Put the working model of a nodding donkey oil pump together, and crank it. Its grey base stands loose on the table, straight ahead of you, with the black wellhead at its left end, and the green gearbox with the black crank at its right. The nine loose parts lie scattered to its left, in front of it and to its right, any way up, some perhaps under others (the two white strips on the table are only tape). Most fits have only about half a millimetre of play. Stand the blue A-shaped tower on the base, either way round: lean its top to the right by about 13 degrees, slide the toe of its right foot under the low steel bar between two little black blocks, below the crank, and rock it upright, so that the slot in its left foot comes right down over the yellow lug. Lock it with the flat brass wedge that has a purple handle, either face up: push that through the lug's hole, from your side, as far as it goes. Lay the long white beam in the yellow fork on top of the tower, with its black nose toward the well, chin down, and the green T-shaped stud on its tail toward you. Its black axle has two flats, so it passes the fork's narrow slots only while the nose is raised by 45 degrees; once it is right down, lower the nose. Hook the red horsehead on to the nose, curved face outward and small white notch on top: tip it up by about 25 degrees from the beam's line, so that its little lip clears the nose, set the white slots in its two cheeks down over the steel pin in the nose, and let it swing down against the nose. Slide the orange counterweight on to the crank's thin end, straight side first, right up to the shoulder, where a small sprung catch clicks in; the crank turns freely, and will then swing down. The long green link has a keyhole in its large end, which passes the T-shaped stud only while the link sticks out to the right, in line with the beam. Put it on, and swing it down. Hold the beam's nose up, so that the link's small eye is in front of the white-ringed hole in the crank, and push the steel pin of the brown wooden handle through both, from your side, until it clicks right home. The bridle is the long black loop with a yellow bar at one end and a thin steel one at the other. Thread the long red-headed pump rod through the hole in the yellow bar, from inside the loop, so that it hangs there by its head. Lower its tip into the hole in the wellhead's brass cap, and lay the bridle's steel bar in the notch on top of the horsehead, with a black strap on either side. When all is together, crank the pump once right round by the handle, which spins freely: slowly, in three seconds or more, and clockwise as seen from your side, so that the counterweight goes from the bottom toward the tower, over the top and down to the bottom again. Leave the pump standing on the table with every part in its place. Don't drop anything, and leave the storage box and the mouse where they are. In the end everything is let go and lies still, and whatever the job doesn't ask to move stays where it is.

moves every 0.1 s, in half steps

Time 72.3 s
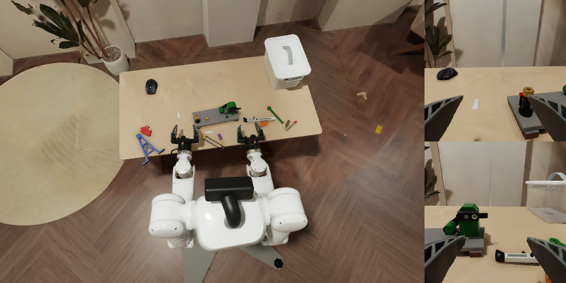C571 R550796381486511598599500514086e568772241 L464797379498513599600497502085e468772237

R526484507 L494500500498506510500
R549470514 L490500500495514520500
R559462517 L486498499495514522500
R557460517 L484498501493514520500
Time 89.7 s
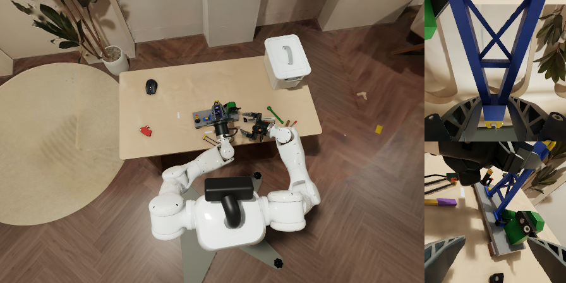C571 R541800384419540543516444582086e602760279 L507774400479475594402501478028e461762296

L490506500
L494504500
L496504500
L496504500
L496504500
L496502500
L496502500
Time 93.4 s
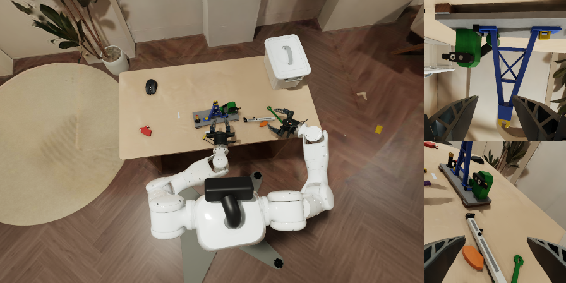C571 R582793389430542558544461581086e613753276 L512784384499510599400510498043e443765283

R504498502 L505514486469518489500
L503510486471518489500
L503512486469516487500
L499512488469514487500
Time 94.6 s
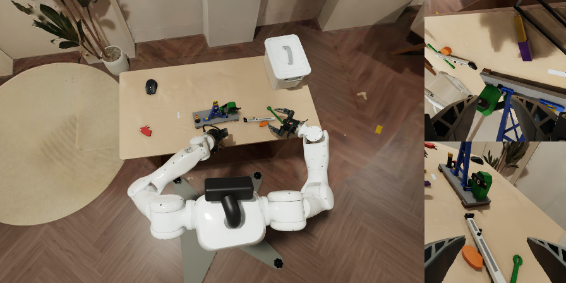C571 R582793390430542558544461581086e613753276 L515795373543565562414550507040e427758281

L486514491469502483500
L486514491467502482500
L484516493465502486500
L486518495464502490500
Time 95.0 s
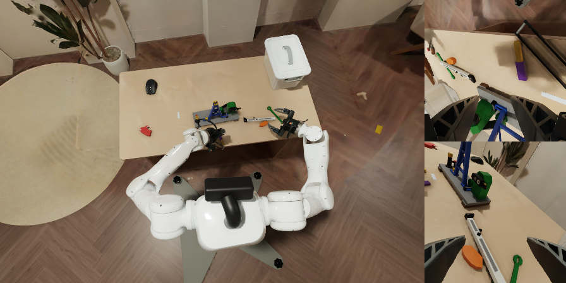C571 R582793390430542558544461581086e613753276 L513799370552574543420560494040e427757283

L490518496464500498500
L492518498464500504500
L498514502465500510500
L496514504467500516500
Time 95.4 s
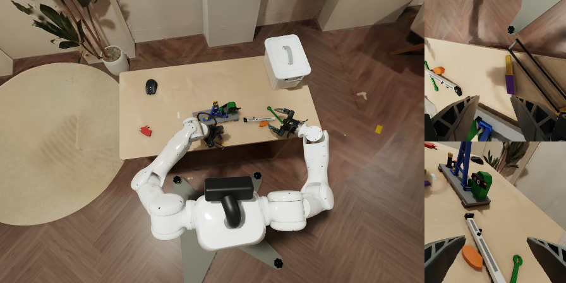C571 R582793390430542558544461581086e613753276 L512803368548585522418552479040e432755292

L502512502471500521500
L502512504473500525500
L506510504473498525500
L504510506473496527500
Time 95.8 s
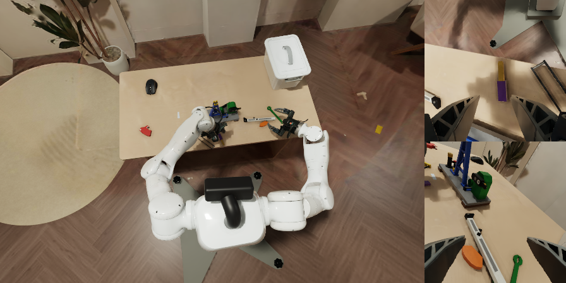C571 R582793390430542558544461581086e613753276 L512806368532595503410531469040e442750304

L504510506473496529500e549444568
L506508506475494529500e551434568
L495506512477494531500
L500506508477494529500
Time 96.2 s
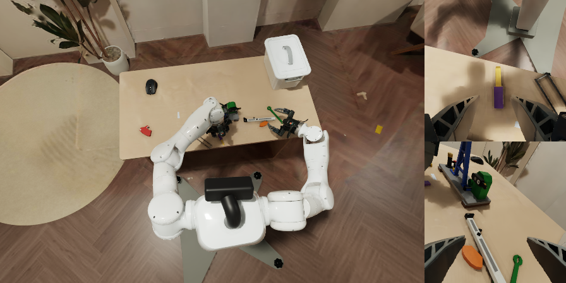C571 R582793390430542558544461581086e613753276 L514807368516598487408510462040e453740316

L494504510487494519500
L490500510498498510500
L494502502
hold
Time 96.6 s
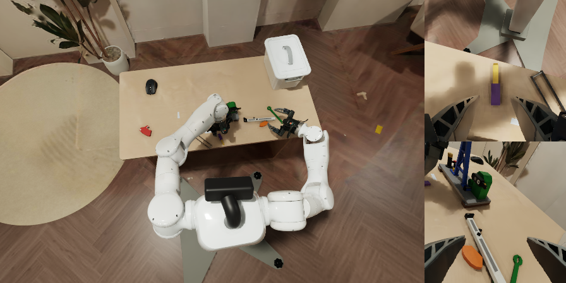C571 R582793390430542558544461581086e613753276 L513807370508598482408500460040e459734320

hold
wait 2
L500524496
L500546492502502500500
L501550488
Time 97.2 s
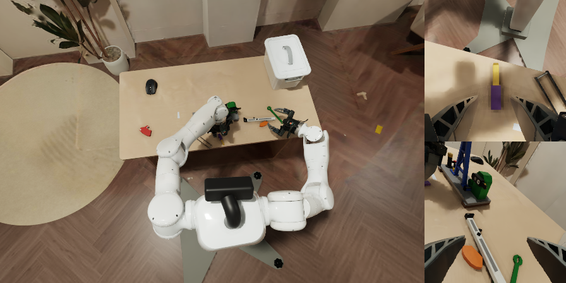C571 R582793390430542558544461581086e613753276 L513813369508598482408500461040e459735319

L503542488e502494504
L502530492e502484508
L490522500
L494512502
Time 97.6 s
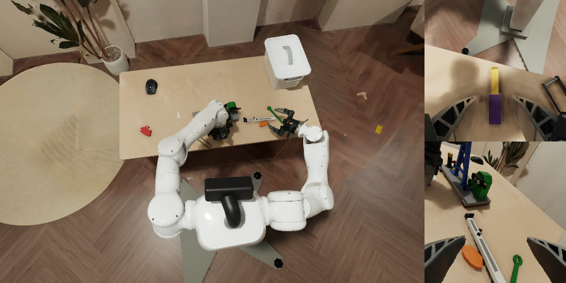C571 R582793390430542558544461581086e613753276 L514818367508598482408500461040e460734320

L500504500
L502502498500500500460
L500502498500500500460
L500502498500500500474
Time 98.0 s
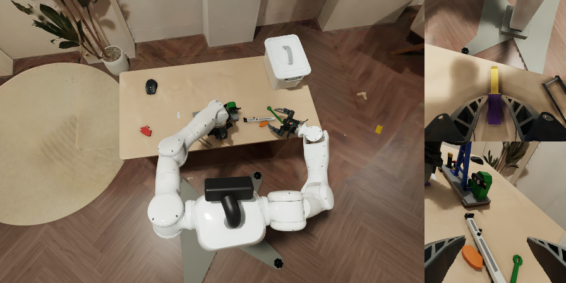C571 R582793390430542558544461581086e613753276 L514818368508598482408500461015e460734320

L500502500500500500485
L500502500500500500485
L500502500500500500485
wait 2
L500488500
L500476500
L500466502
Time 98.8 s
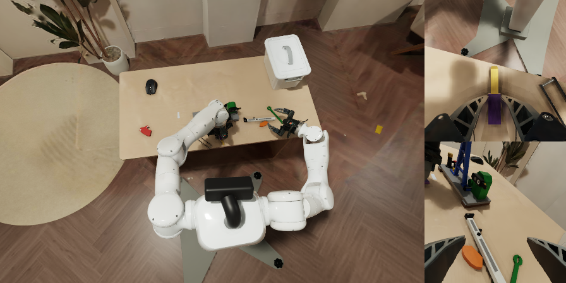C571 R582793390430542558544461581086e613753276 L514817367507598482408500461015e459734320

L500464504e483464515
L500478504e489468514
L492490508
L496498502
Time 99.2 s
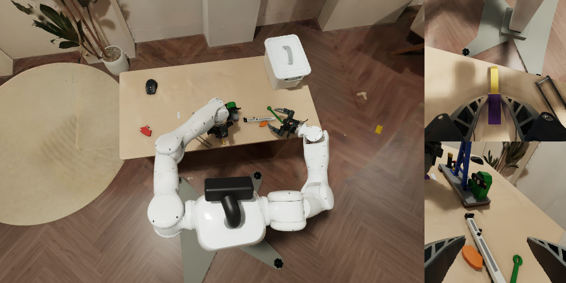C571 R582793390430542558544461581086e613753276 L514813367508598482408500461015e457729322

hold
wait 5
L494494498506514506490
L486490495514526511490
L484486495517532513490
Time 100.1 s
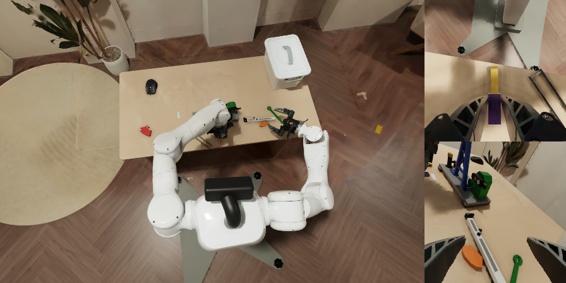C571 R582793390430542558544461581086e613753276 L512811367501599488404498472015e455727322

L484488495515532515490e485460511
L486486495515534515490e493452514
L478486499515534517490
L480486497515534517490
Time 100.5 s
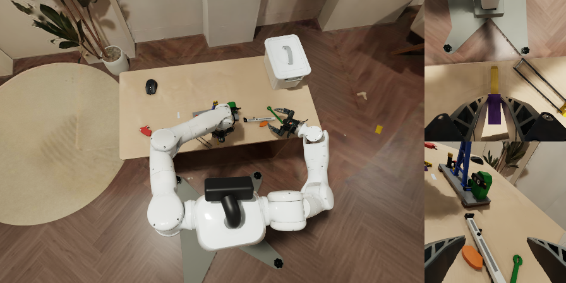C571 R582793390430542558544461581086e613753276 L509809366491600498401491492015e453721324

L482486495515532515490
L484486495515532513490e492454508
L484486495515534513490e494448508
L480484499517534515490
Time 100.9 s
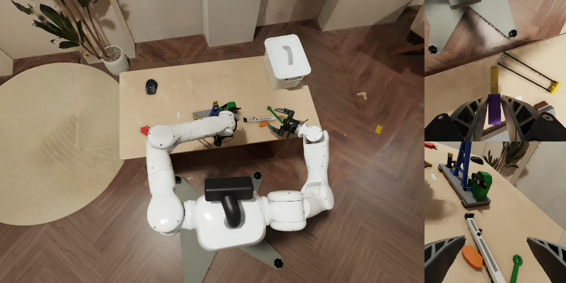C571 R582793390430542558544461581086e613753276 L506806366482597514403479516015e450713325

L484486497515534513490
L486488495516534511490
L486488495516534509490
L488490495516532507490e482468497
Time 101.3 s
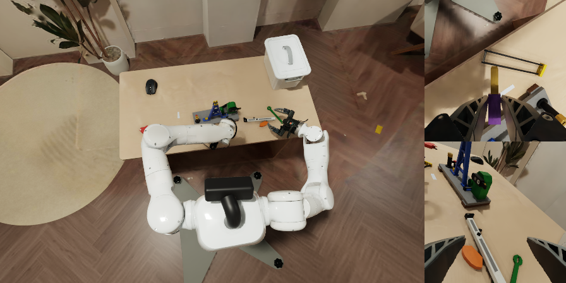C571 R582793390430542558544461581086e613753276 L503804365480594528410471533015e447710325

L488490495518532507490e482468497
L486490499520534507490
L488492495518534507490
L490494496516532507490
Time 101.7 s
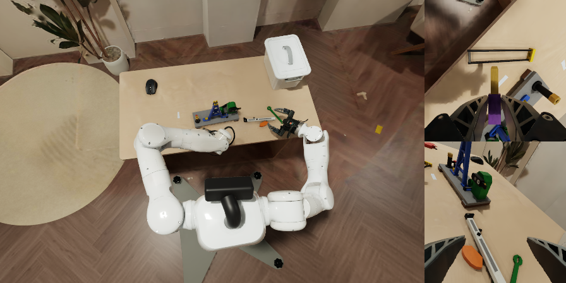C571 R582793390430542558544461581086e613753276 L501801366484588545422461549015e443705324

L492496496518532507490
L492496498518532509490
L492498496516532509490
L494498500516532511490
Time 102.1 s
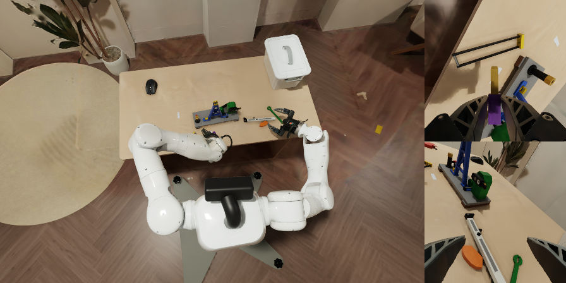C571 R582793390430542558544461581086e613753276 L500800366493579560440449561015e439703322

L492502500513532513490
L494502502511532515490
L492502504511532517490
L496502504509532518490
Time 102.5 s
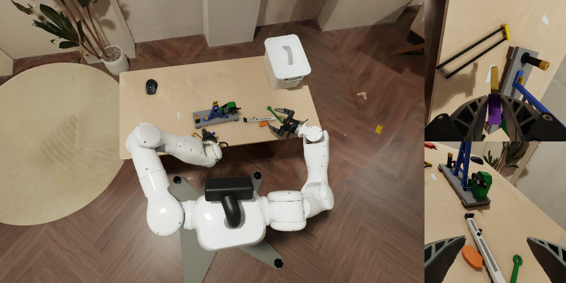C571 R582793390430542558544461581086e613753276 L499800366500574568461438568015e439700322

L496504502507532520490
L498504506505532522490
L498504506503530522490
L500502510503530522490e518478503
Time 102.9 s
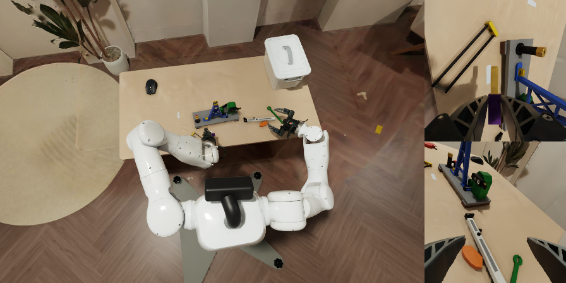C571 R582793390430542558544461581086e613753276 L498801367505572569487432572015e442695323

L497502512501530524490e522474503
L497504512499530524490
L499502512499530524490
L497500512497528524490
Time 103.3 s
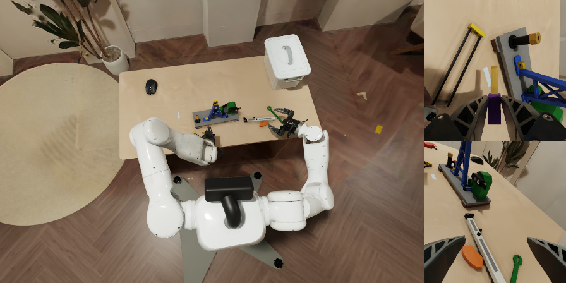C571 R582793390430542558544461581086e613753276 L498803368507575566515434574015e448689324

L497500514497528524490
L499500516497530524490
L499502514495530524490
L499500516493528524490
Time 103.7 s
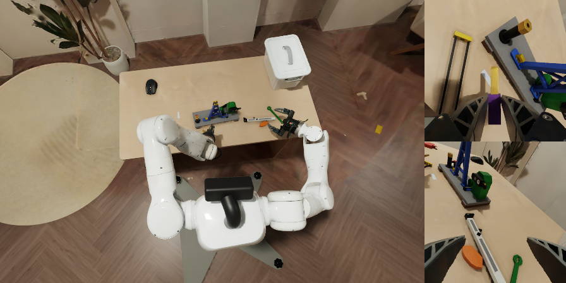C571 R582793390430542558544461581086e613753276 L498804369508580560540442571015e457682323

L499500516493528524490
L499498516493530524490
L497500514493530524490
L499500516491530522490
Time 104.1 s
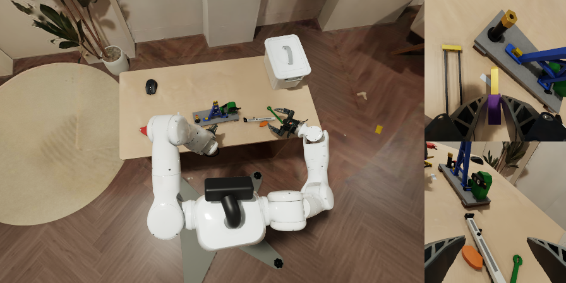C571 R582793390430542558544461581086e613753276 L498805370506585552563456564015e467677322

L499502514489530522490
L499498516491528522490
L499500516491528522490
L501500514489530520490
